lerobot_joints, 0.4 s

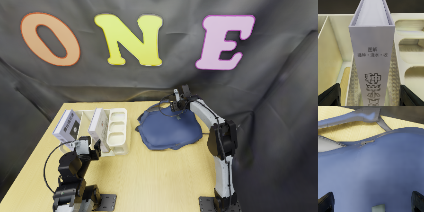R joints 20 125 112 -40 0 1, 536 -120 141, 56 20 -80, 32 -95 -2, 78. L joints 11 13 20 -23 5 2, 229 339 194, 95 10 -28, 10 -100 -1, 60. Camera -79 -8 816, 67 1 -74, 2 -100 0
{"right_j1.pos": 19.5, "right_j2.pos": 124.9, "right_j3.pos": 112.1, "right_j4.pos": -40.3, "right_j5.pos": -0.1, "right_j6.pos": 1.5, "right_grip.pos": 80, "left_j1.pos": 10.7, "left_j2.pos": 12.8, "left_j3.pos": 19.6, "left_j4.pos": -23.1, "left_j5.pos": 4.7, "left_j6.pos": 2.2, "left_grip.pos": 61}

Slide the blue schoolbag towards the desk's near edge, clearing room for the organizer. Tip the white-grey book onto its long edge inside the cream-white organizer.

{"right_j1.pos": 21.1, "right_j2.pos": 132.7, "right_j3.pos": 122.4, "right_j4.pos": -40.0, "right_j5.pos": -0.3, "right_j6.pos": 0.3, "right_grip.pos": 73, "left_j1.pos": 10.7, "left_j2.pos": 12.5, "left_j3.pos": 19.3, "left_j4.pos": -22.8, "left_j5.pos": 4.7, "left_j6.pos": 1.8, "left_grip.pos": 61}
